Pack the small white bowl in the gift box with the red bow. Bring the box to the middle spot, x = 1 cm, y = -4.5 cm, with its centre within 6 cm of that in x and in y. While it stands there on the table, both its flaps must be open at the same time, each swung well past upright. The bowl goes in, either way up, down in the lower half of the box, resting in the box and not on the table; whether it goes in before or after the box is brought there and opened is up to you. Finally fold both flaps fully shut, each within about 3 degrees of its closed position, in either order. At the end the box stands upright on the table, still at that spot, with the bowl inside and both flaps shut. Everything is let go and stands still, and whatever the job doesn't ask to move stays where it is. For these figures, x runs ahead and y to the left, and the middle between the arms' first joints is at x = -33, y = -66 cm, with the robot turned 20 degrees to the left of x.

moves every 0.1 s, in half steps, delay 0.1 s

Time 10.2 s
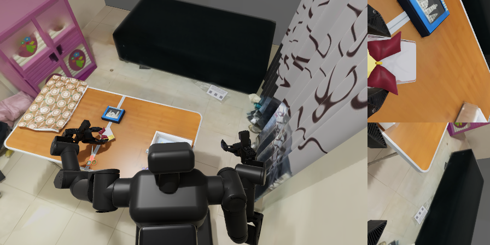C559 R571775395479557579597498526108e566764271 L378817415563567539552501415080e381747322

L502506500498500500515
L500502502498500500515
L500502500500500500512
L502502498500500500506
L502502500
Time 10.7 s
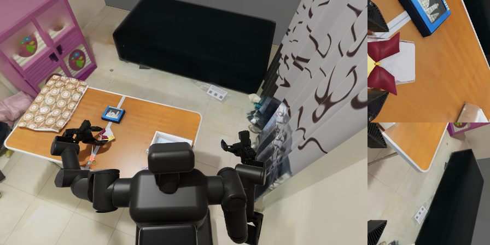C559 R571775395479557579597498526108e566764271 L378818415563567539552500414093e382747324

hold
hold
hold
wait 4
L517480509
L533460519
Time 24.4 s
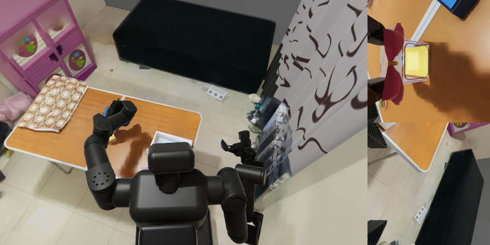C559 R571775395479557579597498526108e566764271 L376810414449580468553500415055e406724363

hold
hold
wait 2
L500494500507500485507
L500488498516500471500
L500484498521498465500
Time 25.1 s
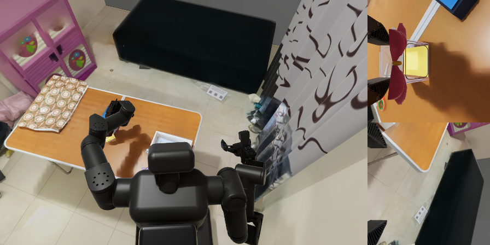C559 R571775395479557579597498526108e566764271 L376810414454584472552500415055e400722361

L504482501521498465500
L504484501521500465500
L500486500521500465500
L498486498521498465500
L496484497521498465500
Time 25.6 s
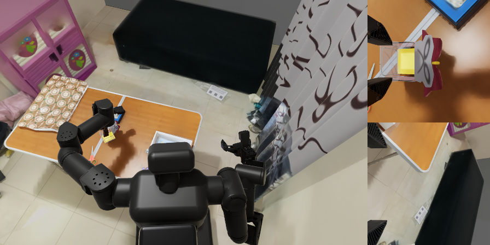C559 R571775395479557579597498526108e566764271 L376807414482598489552500415055e378717346

L493486497521496465500
L493486497521492467500
L491488494522490470500
L491488494523490468500
L487490491521490467500
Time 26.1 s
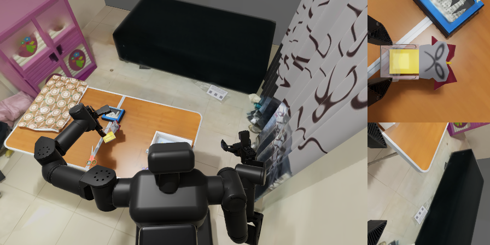C559 R571775395479557579597498526108e566764271 L376804413513599509556500417055e366715329

L485490491522490470500
L483494491522490472500
L482496488522490472500
L482498486524490472500
L480498486524490472500
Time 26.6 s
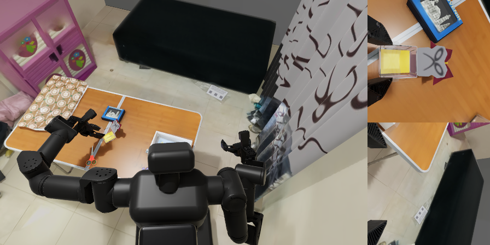C559 R571775395479557579597498526108e566764271 L375802412539586532563500422055e360712315

L481502484522492472500
L481506482521492474500
L481508482523490474500
L483508480523490474500
L485512481523492474500
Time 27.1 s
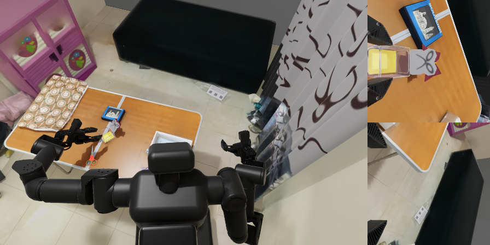C559 R571775395479557579597498526108e566764271 L372800410556563554569501427055e359714309

L489514482523492474500
L489518482523492474500
L489518482525492474500
L491522486512494488500
L492524490
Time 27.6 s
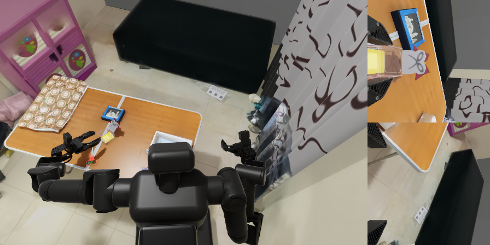C559 R571775395479557579597498526108e566764271 L371802407564535569574500432055e364728310

L489512494
L492514490
L488516488
L488516488
L490514488
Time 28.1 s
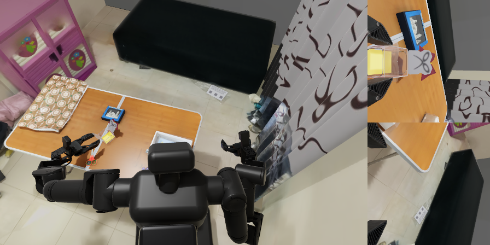C559 R571775395479557579597498526108e566764271 L368805405563534570574501433055e367733310

L496510491
L497510493
L495510493e510518500
L494512491
L494510491
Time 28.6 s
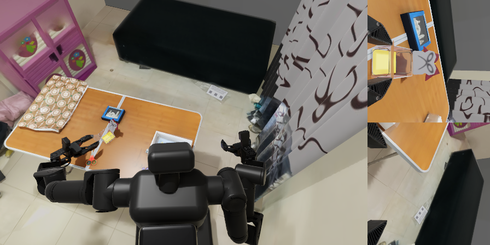C559 R571775395479557579597498526108e566764271 L367806404563534570574501433055e368735310

L497508493500500500540
L500504498500502500540
L500500502500500500531
L497496504500500500513
hold
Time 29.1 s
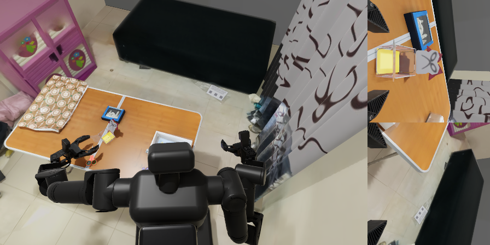C559 R571775395479557579597498526108e566764271 L367808403563534570574500433092e368736310

hold
hold
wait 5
L491464486490500510500
L481428472477502522500
L510434461475502522500
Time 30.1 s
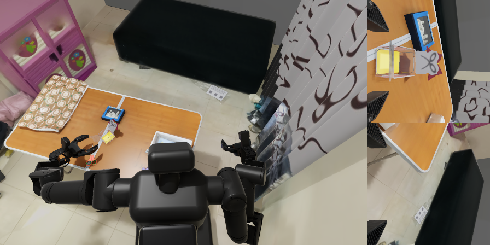C559 R571775395479557579597498526108e566764271 L365804401561541568574500433094e364728307

L560468465479502514500
L570490467484502509500
L563490471486500509500
L567494470486500511500
L575492472486500509500
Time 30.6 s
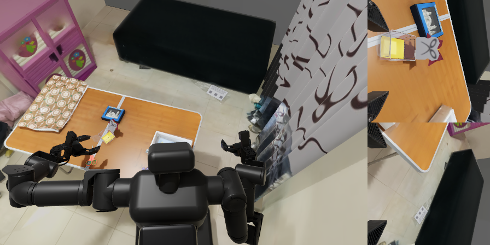C559 R571775395479557579597498526108e566764271 L375797394552560560575500434094e357699299

L550494483491500504500
L552494482491500506500
L560496477488498512500
L576488474488500510500
L550492483493500505500
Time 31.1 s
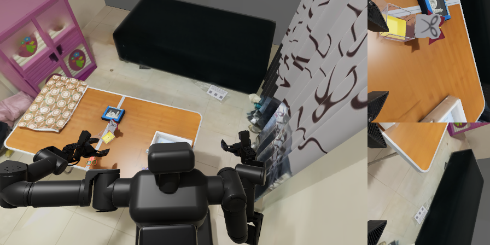C559 R571775395479557579597498526108e566764271 L389796388545571554576500436094e357688296

L550492483491500506500
L558496477486496511500
L576488476486498509500
L550490485493500505500
L550492485493500507500
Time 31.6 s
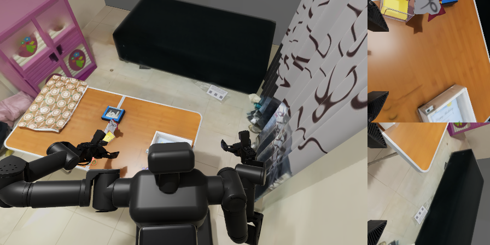C559 R571775395479557579597498526108e566764271 L401796383538580547578499438094e358683296

L558498477488498512500
L582492475486500509500
L552492486493502505500
L553498490493502505500
L557514481488498510500
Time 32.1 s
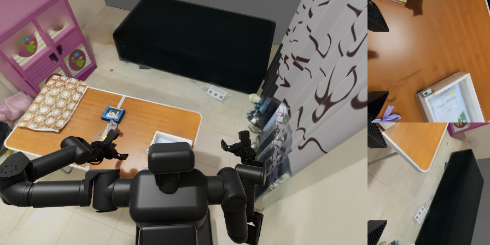C559 R571775395479557579597498526108e566764271 L414795378530587539579500439094e357689299

L581512479486500508500
L551504490493500503500
L550504493493500503500
L554516482488498510500
L577518480486500508500
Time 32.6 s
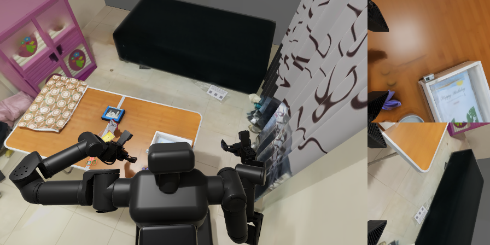C559 R571775395479557579597498526108e566764271 L427799373521593530580501441094e359709307

L548510493491500504500e531580539
L547512491491500504500e535566539
L554516486488496508500
L574522474482498507500
L543514486489500506500
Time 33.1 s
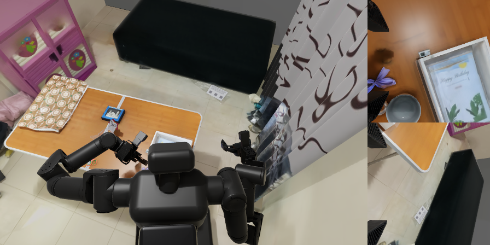C559 R571775395479557579597498526108e566764271 L440802370515597521581500442094e367730319

L543514486491500506500
L552518482488496510500
L566522474484498509500e547512564
L542516484489500506500e527490552
L530510492493500507500
